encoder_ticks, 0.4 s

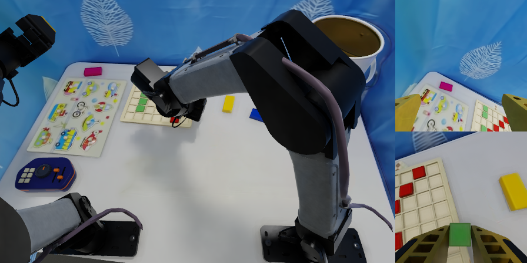R joints 50 115 73 -28 40 67, 353 27 48, 66 -20 -73, -38 -92 -8, 23. L joints 34 65 44 2 28 -17, 350 374 254, 95 9 -29, 20 -89 41, 94. Camera -79 -21 555, 55 5 -84, 4 -100 -4
2616,3357,2878,1730,2502,2806,23,2435,2793,2552,2071,2365,1860,94

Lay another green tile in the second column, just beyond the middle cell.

2634,3503,3123,1655,2468,2720,17,2435,2793,2552,2071,2365,1860,94
